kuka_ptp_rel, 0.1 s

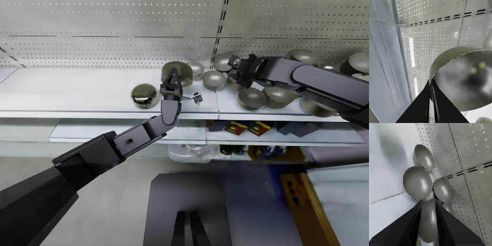R joints -59 52 72 -104 -26 7 37, 637 -184 128, 77 35 -54, 64 -35 69, 27. L joints 27 -24 -60 104 -79 9 -56, 564 58 180, 88 -8 47, 47 -2 -88, 4. Torso joints 60. Base. Camera 217 24 428, 49 0 -87, 0 -100 0

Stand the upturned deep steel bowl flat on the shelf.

R: PTP_REL {A1 -0.50, A2 0.00, A3 -0.47, A4 1.43, A5 -4.54, A6 1.71, A7 0.90}
R: GRIP(28.2)
L: PTP_REL {A1 -1.28, A2 0.24, A3 -0.10, A4 -3.54, A5 -4.18, A6 4.96, A7 -2.16}
L: GRIP(0.0)
